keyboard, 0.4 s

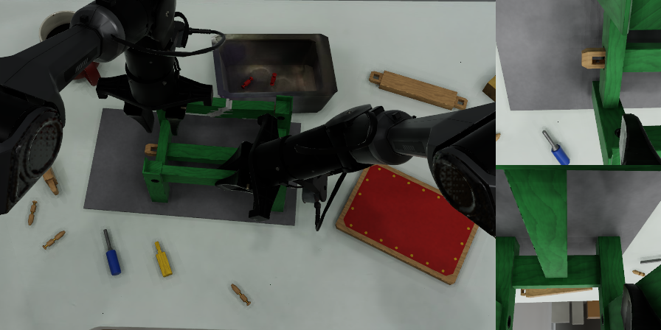R -28 866 360, -70 71 6, -9 0 -100, 14. L -115 818 422, 2 99 -12, 99 -3 -9, 27. Camera 955, 0 92 40, 100 0 0

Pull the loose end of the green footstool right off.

R> x14 L> a2 f4 s3 k1 j1
